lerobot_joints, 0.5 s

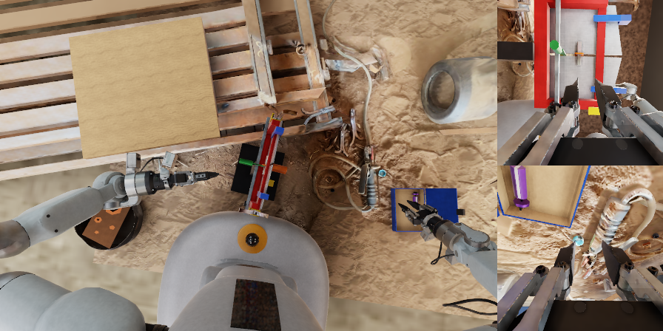R joints 5 19 -116 66 -92 -22 22, 287 -548 120, 39 26 -88, -43 90 7, 32. L joints 30 -17 59 -94 -116 21 58, 289 139 375, 26 -96 -6, 1 -6 100, 19. Camera 258 37 1233, 8 1 -100, 13 -99 0
{"right_j1.pos": 5.0, "right_j2.pos": 19.0, "right_j3.pos": -116.1, "right_j4.pos": 65.6, "right_j5.pos": -91.9, "right_j6.pos": -21.5, "right_j7.pos": 22.1, "right_grip.pos": 35, "left_j1.pos": 29.9, "left_j2.pos": -16.7, "left_j3.pos": 58.5, "left_j4.pos": -93.6, "left_j5.pos": -116.3, "left_j6.pos": 20.5, "left_j7.pos": 57.7, "left_grip.pos": 21}

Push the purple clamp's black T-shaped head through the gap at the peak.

{"right_j1.pos": -6.6, "right_j2.pos": 24.0, "right_j3.pos": -112.1, "right_j4.pos": 54.3, "right_j5.pos": -77.8, "right_j6.pos": -22.9, "right_j7.pos": 24.4, "right_grip.pos": 35, "left_j1.pos": 29.9, "left_j2.pos": -16.7, "left_j3.pos": 58.5, "left_j4.pos": -93.6, "left_j5.pos": -116.3, "left_j6.pos": 20.5, "left_j7.pos": 57.7, "left_grip.pos": 22}
